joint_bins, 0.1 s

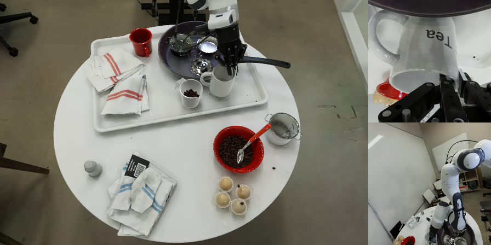R joints 17 44 -7 -122 -25 205 13, 642 191 114, 54 23 -81, -43 90 -3, 10. Camera 1179 8 769, -46 1 -89, 1 100 1

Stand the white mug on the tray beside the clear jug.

128 130 128 129 128 129 127 1
